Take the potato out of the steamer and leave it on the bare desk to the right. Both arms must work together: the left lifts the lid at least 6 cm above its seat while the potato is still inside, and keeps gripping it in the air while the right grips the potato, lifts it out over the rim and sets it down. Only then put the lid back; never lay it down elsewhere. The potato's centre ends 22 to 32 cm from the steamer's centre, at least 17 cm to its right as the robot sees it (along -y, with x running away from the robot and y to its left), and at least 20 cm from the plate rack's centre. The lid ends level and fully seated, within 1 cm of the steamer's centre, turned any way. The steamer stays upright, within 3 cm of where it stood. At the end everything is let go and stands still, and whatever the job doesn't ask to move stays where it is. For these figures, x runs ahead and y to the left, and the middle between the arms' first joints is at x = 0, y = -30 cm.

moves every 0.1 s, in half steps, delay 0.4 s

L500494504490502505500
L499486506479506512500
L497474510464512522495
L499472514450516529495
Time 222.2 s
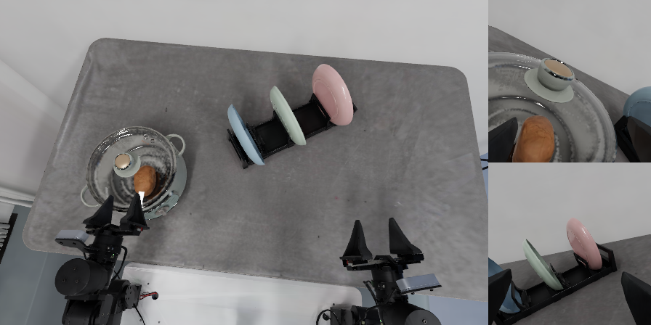C572 R566646263494499600594533506089 L425659279512515598589454497088

L500468520443518534493
L496468522441518536495
L491472527441518536493
L487478529441518536495
L489492527443516534495
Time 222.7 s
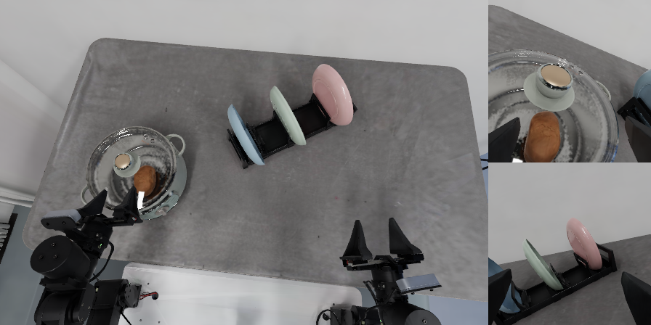C572 R566646263494499600594533506089 L425652282514542590594466502083

L488504523449516529500
L489510513460512522500
L493512507473508517500
L496506500487504509500
L496504498494502505500
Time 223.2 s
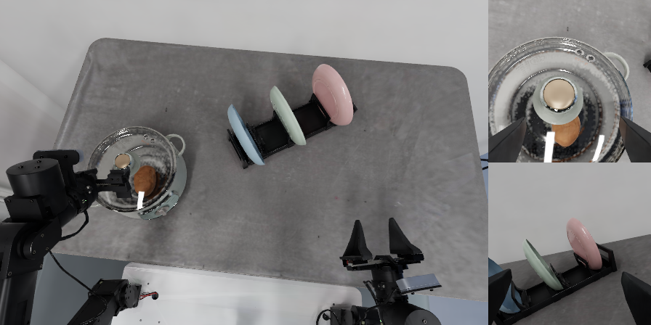C572 R566646263494499600594533506089 L423645291508580560600491498074

hold
hold
hold
L497516508
L495530515
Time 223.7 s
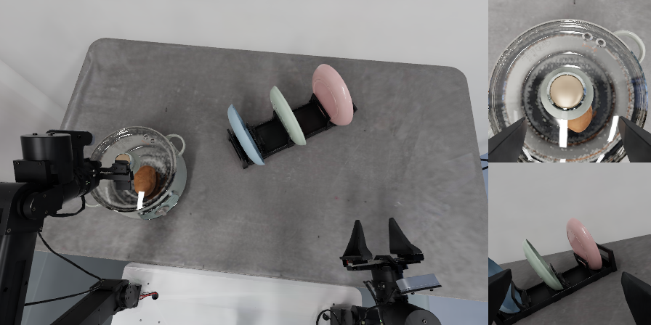C572 R566646263494499600594533506089 L422646293503589546600499495074

L494552527500500500492
L495564537500500500492
L497556536502500500493
L499542532
L500528524
L500524518
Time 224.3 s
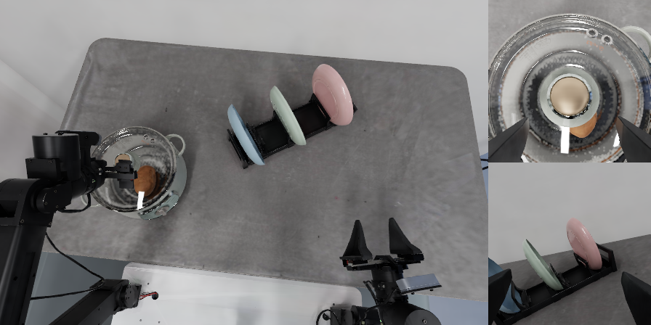C572 R566646263494499600594533506089 L421654295503589545600500494068

L499514510502500500460
L501506506502500500460
L500502504500500500460
L500502504500500500460
L500502504500500500460
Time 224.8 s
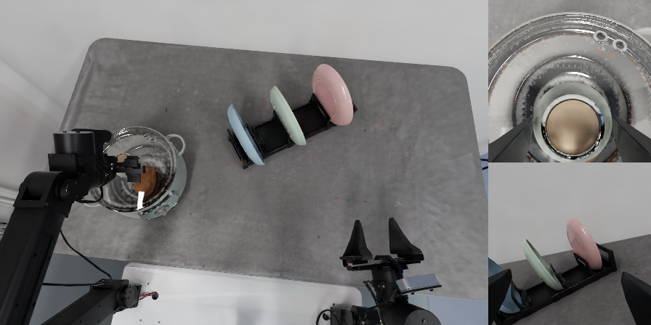C572 R566646263494499600594533506089 L421662300503589545600500494056

L500502502500500500460
hold
hold
hold
hold
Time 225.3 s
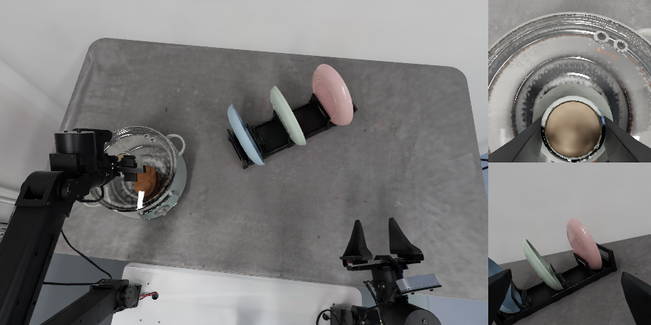C572 R566646263494499600594533506089 L421663301503589546600500494046

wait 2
R478502504498494496500 L500484500
R459502508493490493500 L500468500
R427504515488486483500 L500434498
R405506519486482477500 L500404502
R390504525485482473500 L480386518510502499490
R382498527488482475500 L456386528508502499490
R376496526490480477489 L415426540506500501490
R374496526488478479489 L392464548
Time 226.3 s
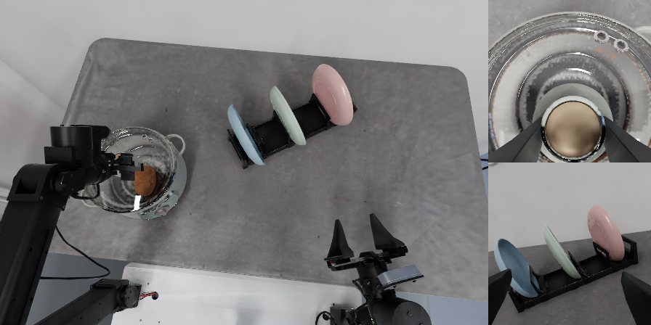C572 R553648265481507598595528517089 L421657300502591542600500495046

R370498526488476479479 L383486553
R368502525486476479484 L387482557508506499490
R366504525486474477477 L391476559510508499490
R364506523484472477483 L391478559510508499490
R363512521484472475476 L403482553510506499490
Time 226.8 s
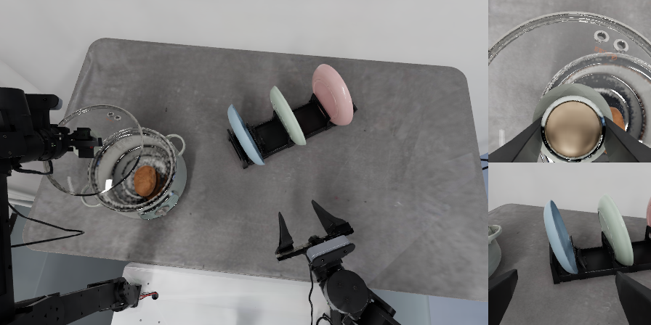C572 R522649271464526590593511534075 L403643308501591541600500497046

R365514519484470475483 L414482546510506499490
R367522521481470474477 L445480535508506497490
R368526523481470474483 L466480525508506497490
R370538528481470474480 L493482513508506495490
R372546530481470474487 L507482505508506495490
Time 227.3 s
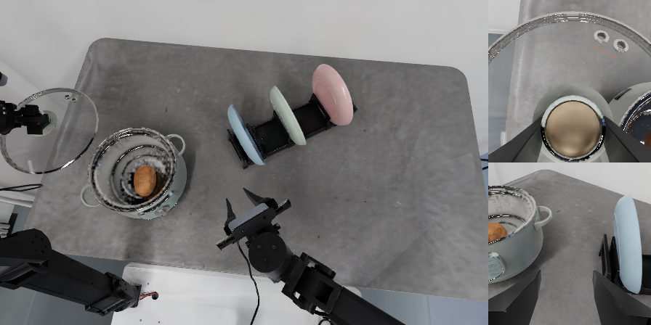C572 R489650278453544576585501552038 L374643321501591542600500497046

R379558536481472474494 L511480505510504497490
R385564541483474473500 L509480507510504497490
R401568541486480479500 L507478509510504499490
R415570540489486485500 L507476509512504499490
R441558530493492489500 L505486506508502499490
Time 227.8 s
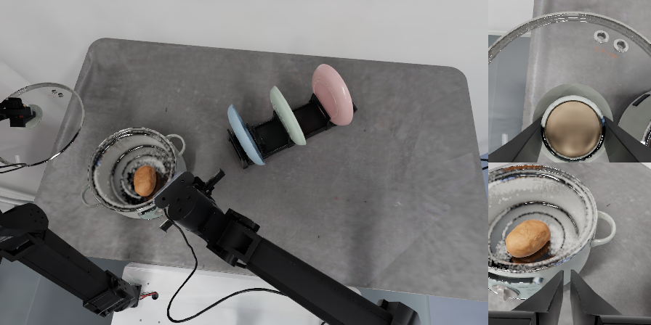C572 R456654287447563557570496571004 L366644325502591541600499496046

R464550520495496492500 L500490504
R483532508 L498490502
R494522503 L500494502
R498516500 L502496502
R498516500 L502496502
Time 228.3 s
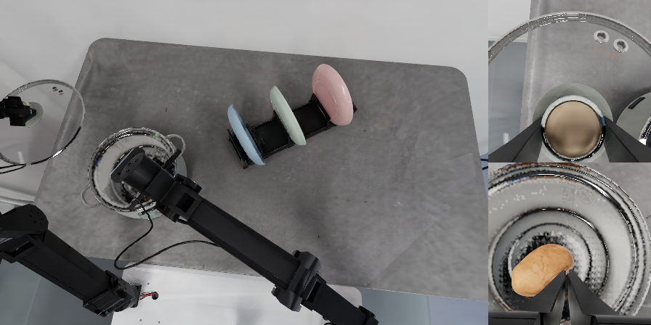C572 R434665297448572545561495579002 L367642325504590544600498494046

R498518500
R498518500
R496512502
R498506502
hold
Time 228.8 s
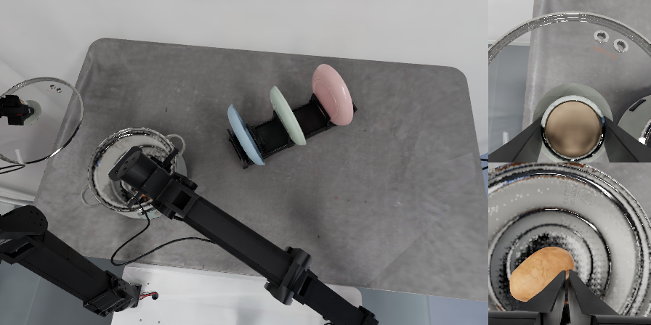C572 R433667298448573545561495579002 L367641326503589545600499494046

hold
hold
hold
R490520503
R480540506
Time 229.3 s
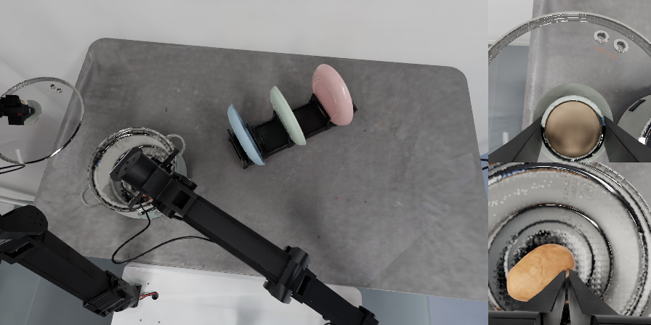C572 R433669298449574544561494579002 L367641326503589545600499494046

R476560506
R474564504500500498500
R476538500500500502500
R480518496498500504500
R471500493497498512500
R463504487494498517500
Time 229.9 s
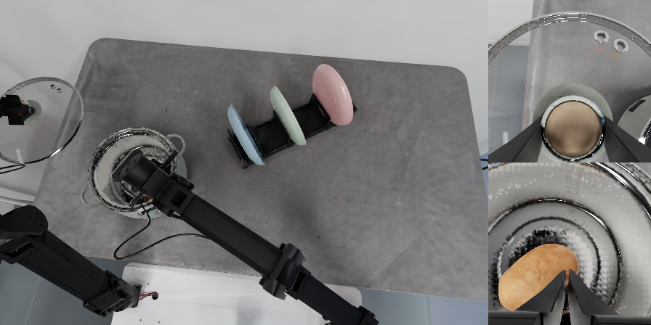C572 R430677299449574544561494579002 L367641326503589545600499494046

R454502482490496523500
R450502479488496525500
R450506479486494525500
R450508481486494525500
R450506483487494527500
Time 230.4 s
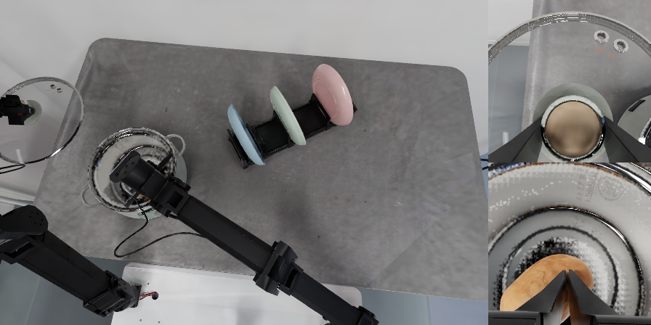C572 R424680299443570543560500580002 L367641326503589545600499494046

R450504483487494529500
R460500484488496525500
R468498485492496519500
R489486485493498509505
R503472486494498501505
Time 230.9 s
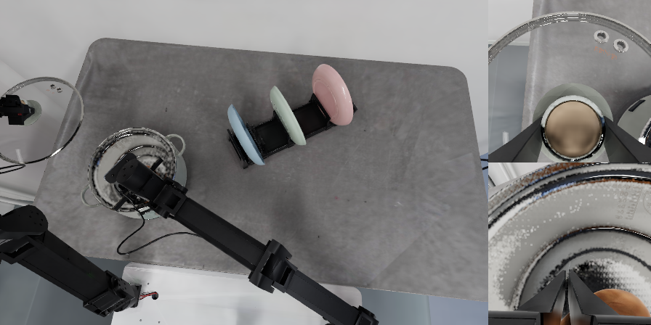C572 R413681296428561533554519582002 L367641326503589545600499494046

R529448485487516493540
R547430484483532488540
R549438487483536490540
R547466491485532491540
R530496497489520493538
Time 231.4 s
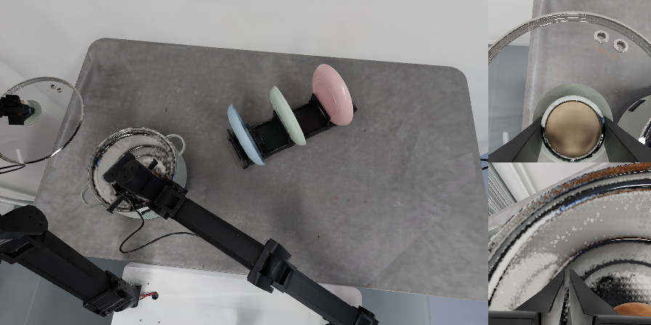C572 R410679293423556529552529581011 L367641326503589545600499494046

R514502501496510496522
R504500500498504498508
R502496500
hold
R502504500
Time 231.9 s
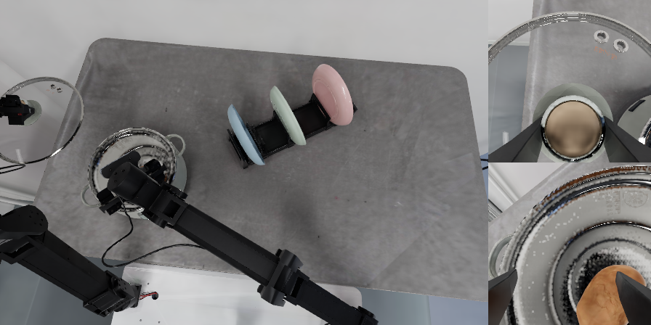C572 R418669291433564537568533566083 L367641326503589545600499494046

hold
hold
hold
hold
hold
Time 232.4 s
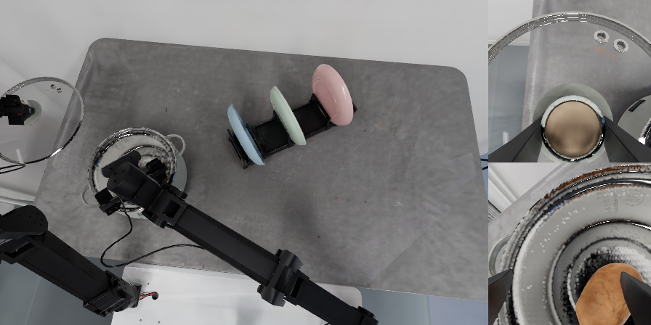C572 R419668291433564538569533565087 L367641326503589545600499494046

hold
hold
R513504511511494489460
R526506520522488480460
R537516529533482469460
R539518534537478462460
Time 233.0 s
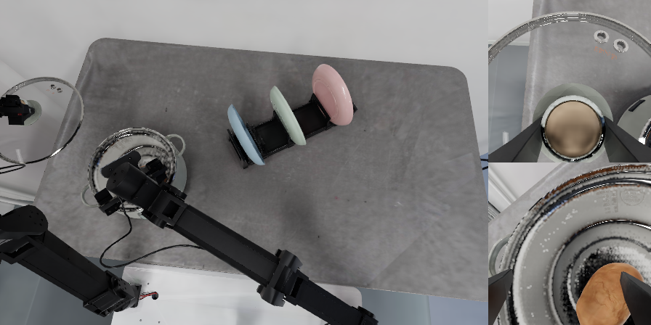C572 R419668291434564538569533565087 L367641326503589545600499494046

R533520531529480467464
R526534524519484472480
R517544514508490479500
R509540509501494488500
R505524508499498494500
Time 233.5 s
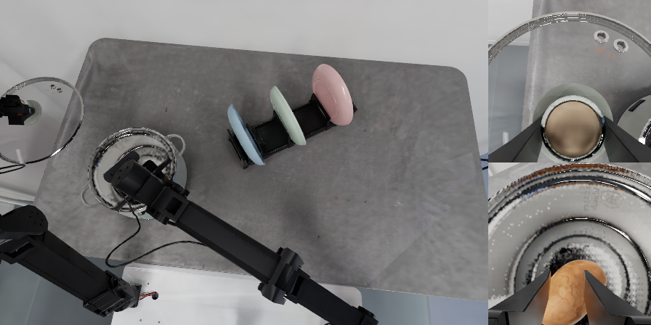C572 R425671296442569544565507576018 L367641326503589545600499494046

R503516506
R502510504498498498500
R500510504
R498510500498498500500
R492508497496498504500
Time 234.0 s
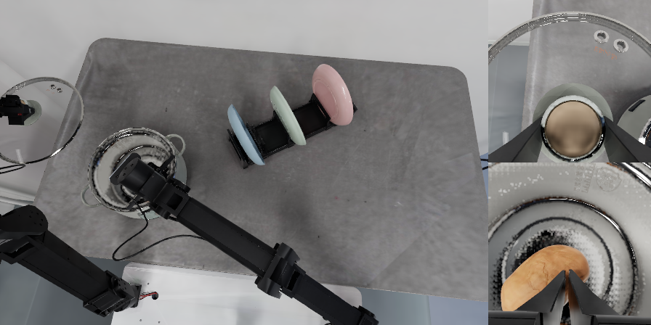C572 R427680298448574544561495579002 L367641326503589545600499494046

R481510494495498511500
R473512491493496515500
R468512485491494515500
R468512479489494515500
R464514477489494515500
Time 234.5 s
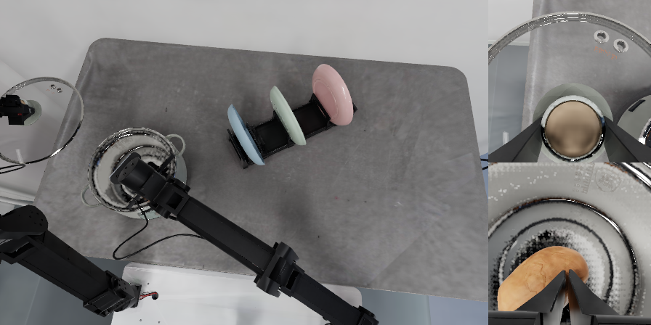C572 R426680299447572544561496579002 L367641326503589545600499494046

R462514476488492517500
R464516475488492517500
R466516479488492517500
R466516479488492517500
R464516479488492517500
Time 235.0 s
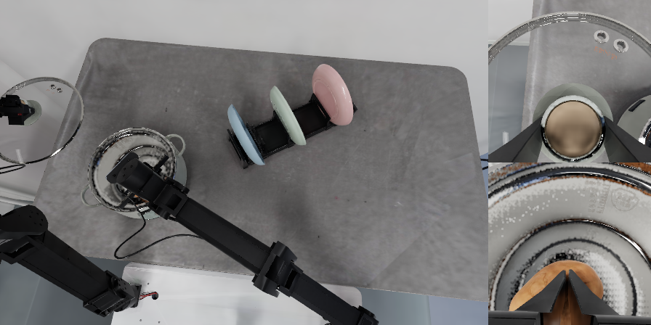C572 R419680298437566542560506580002 L367641326503589545600499494046

R468518479487492515500
R472520481487492515500
R480520484489492509500
R487520485490494505500
R499510486490496499500
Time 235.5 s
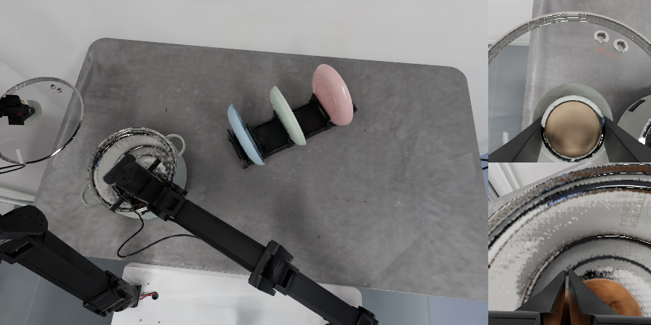C572 R411680295426557535555520581002 L367641326503589545600499494046

R505500487491498495500
R521476488495502488528
R533454489497506486528
R551442491498514480540
R564442496500520478540
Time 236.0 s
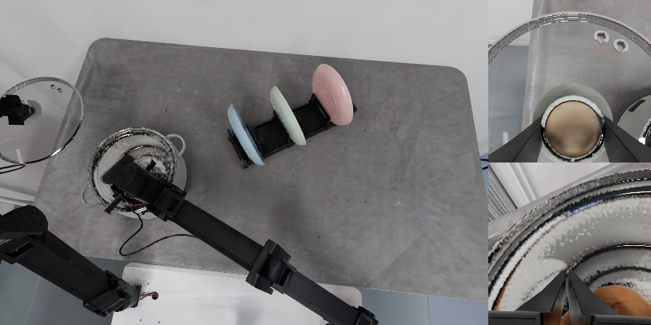C572 R408679294421553531551528582002 L367641326503589545600499494046

R560462498498520480540
R550478499498516484530
R530492499499508490516
R512494501500502496505
R502492500
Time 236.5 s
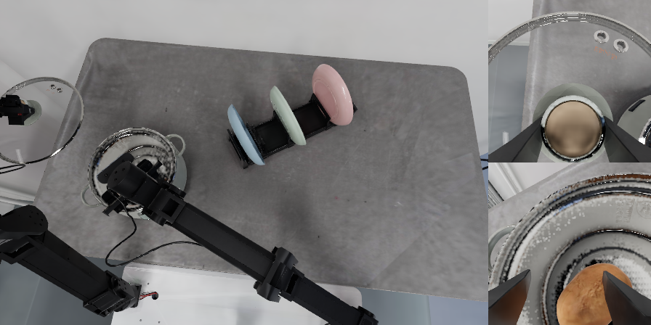C572 R418669292432564536561522576065 L367641326503589545600499494046

R500494500
hold
hold
R487508511503504510500
R472516521506506518500
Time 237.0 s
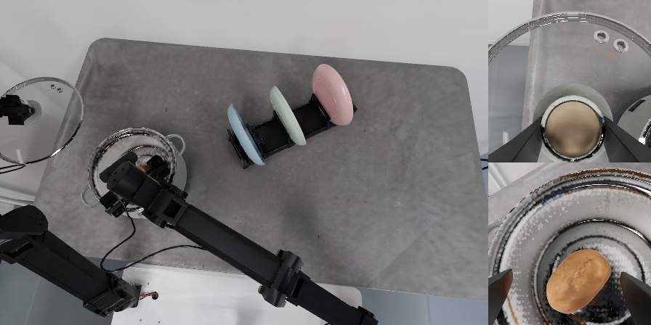C572 R422667292438568539566519572087 L367641326503589545600499494046

R455514534511510529500
R446510543515512535500
R452524545513514535500
R460530544509514533500
R478526538492522527500
R495524533476530520500
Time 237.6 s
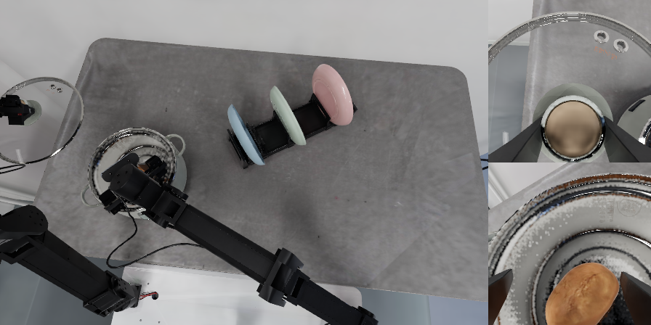C572 R417672295432559544567523571087 L367641326503589545600499494046

R506520524469532515500
R512526517469528511500
R511526511477520508500
R507522505483512508500
R494508499487502511500
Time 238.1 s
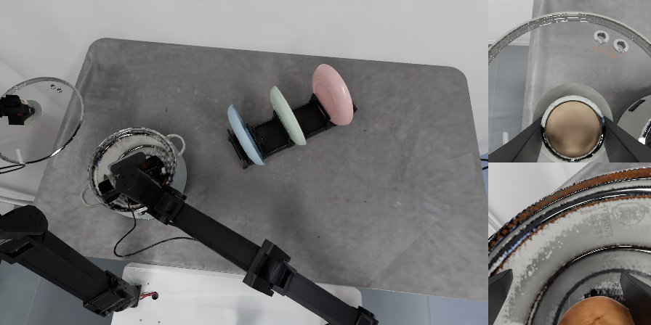C572 R410680303430548553571540558087 L367641326503589545600499494046

R485500495489494515500
R479494494490488519500
R477492494490486521500
R475490494490486523500
R475488492490486523500
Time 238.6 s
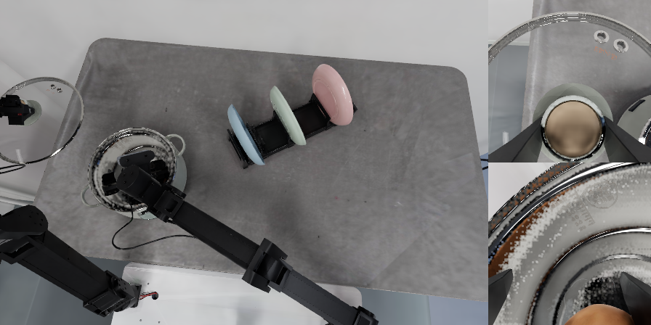C572 R411683304432551553573553543087 L367641326503589545600499494046

R477490492492486523500
R481490494492486523500
R488488497493490515500
R494486501495494509500
R504474502506496499500
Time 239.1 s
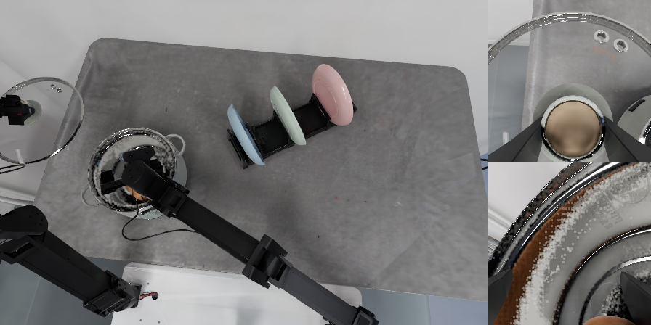C572 R406682303420542543559567545087 L367641326503589545600499494046

R510464503515494491500
R528448495529490471500
R543438486538486456500
R554454473535482446500
R558476458529480443500
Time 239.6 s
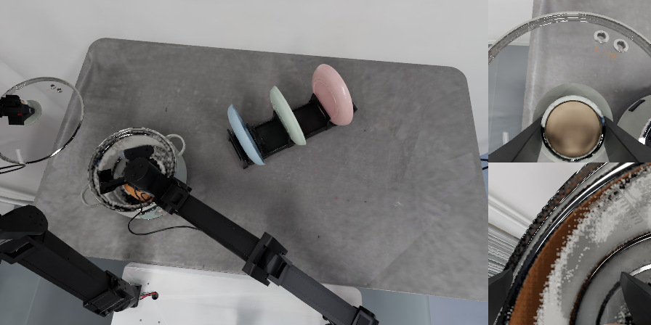C572 R405679302415538537552572546087 L367641326503589545600499494046

R552500459514486454500
R543502466505492469500
R525500484503496486500
R510494495
R500490502
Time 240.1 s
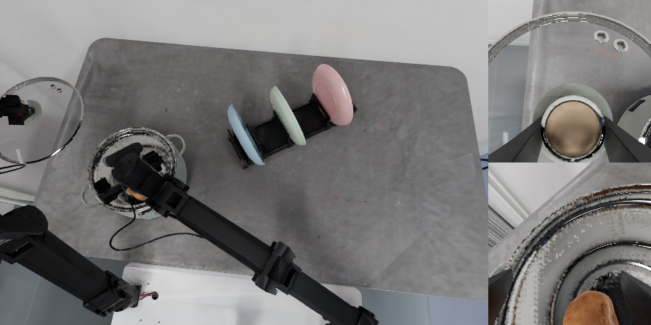C572 R415669297427557537564539566087 L367641326503589545600499494046

R498488502
R500490502
hold
R500496500
R498490500
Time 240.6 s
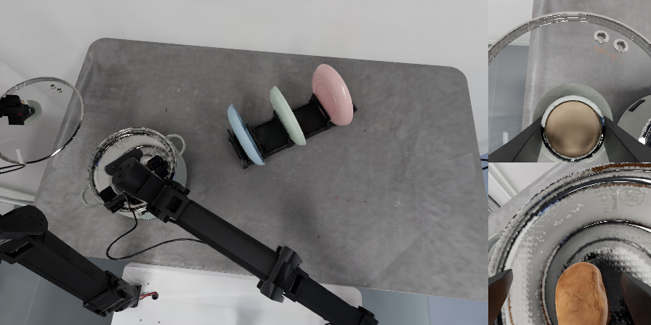C572 R419670293432564536566532568087 L367641326503589545600499494046

R498492500
hold
hold
hold
hold
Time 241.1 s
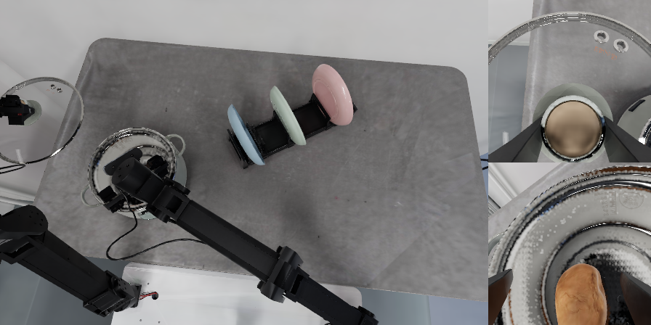C572 R419669293432564536566531568087 L367641326503589545600499494046

hold
R484512505501498510500
R467520509502496518500
R455530512500494526500
R453542516497492530500
R471556513486494517495
R491556509476496504495
R504542502476498496494
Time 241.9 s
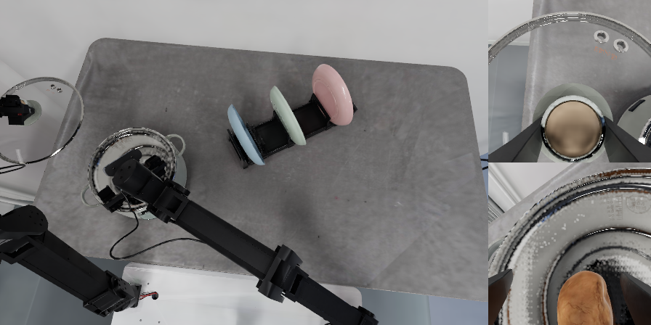C572 R416672294428559536563534570087 L367641326503589545600499494046

R510540499477498494500
R510538497483500494500
R510534497485500493500
R506520497492500497500
R504512500494500499500
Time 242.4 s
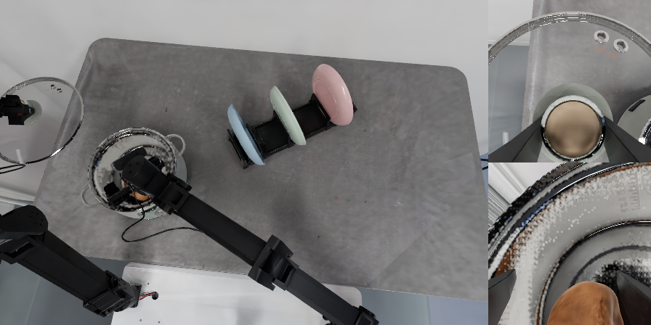C572 R411682297422556528558546567081 L367641326503589545600499494046

R502506502
hold
R502506502
hold
hold
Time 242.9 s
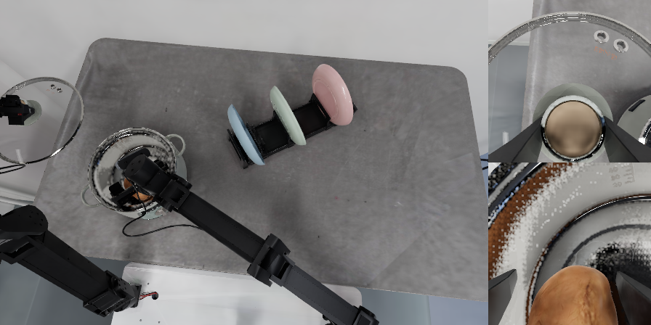C572 R412687296424561524559548564080 L367641326503589545600499494046

hold
hold
hold
R500502498500498500490
R502504496500496498490
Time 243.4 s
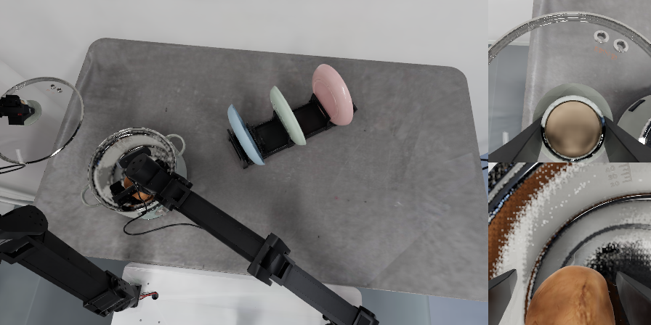C572 R413687296424561524559549564080 L367641326503589545600499494046

R502502498500496498460
R502504500500498498460
R504512498500498496460
R505518493498498496460
R507526489497498492471
R507530491495500490488
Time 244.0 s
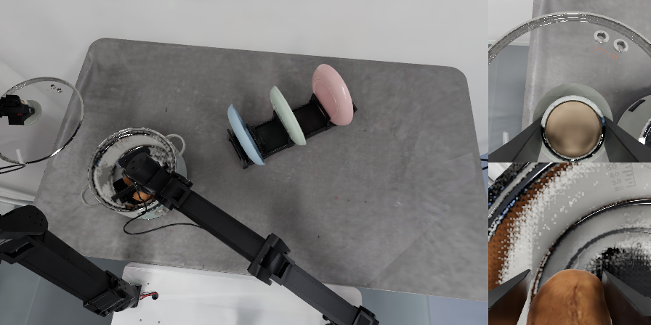C572 R412685296423559523558550564049 L367641326503589545600499494046

R507532491495500490500
R505530489495498492500
R505528489495498492500
R505528489495498492500
R505528489495498492500
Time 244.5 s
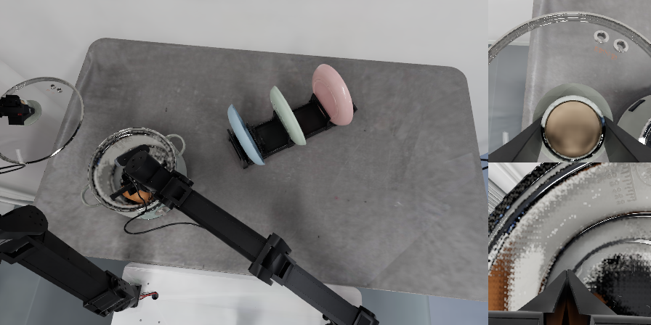C572 R412683297422557524557550565000 L367641326503589545600499494046

R505526491495500492500
R505526489495498492500
R505526489495498492500
R505526491495498494500
R505526491495500494500
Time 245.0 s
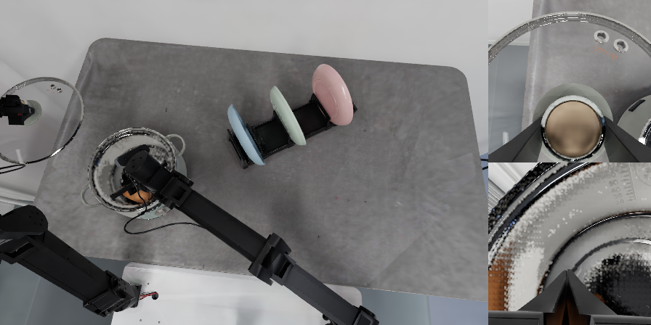C572 R412683297422557524557550565000 L367641326503589545600499494046

R503520492495498494500
R503520490495498494500
R505526489495498492500
R503522490495498494500
R505502489502496498514
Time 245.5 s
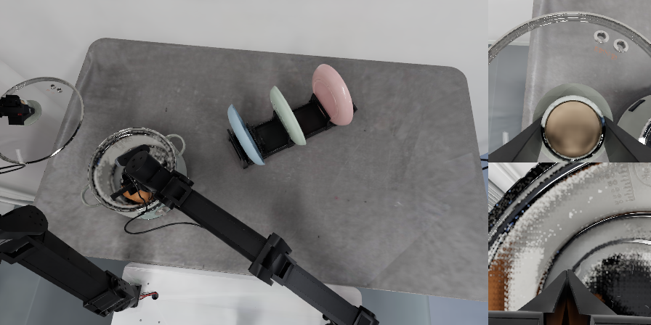C572 R412683297422557524557550565000 L367641326503589545600499494046

R503478490510492503513
R509442485522478500540
R514408481534466495532
R529396469541454488540
R543398466549450485529
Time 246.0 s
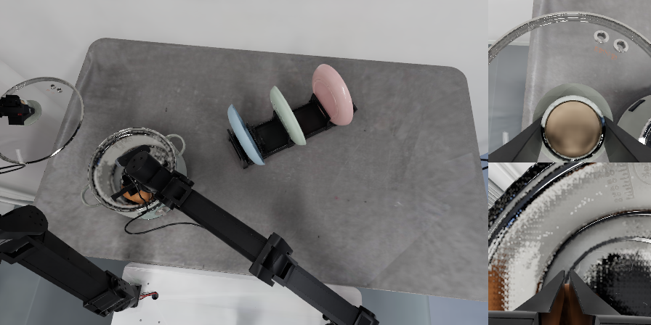C572 R413683297422558524557549566007 L367641326503589545600499494046

R553424461546446478531
R556446458544446472519
R562464450539444470512
R561470446540442472505
R546472457533452483500
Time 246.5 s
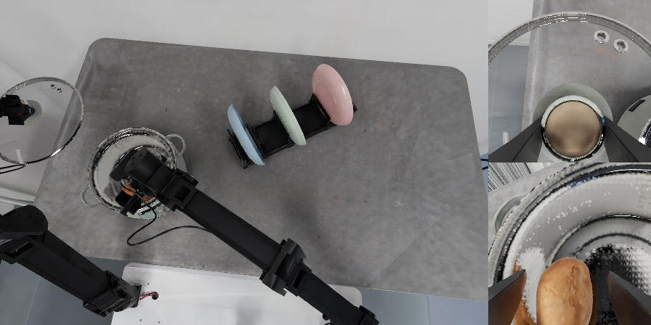C572 R422673288427566514538524590070 L367641326503589545600499494046

R533476471527464489500
R511472493518482500500
R497468506513494507500
R489466511509500511500
R489464511507500511500
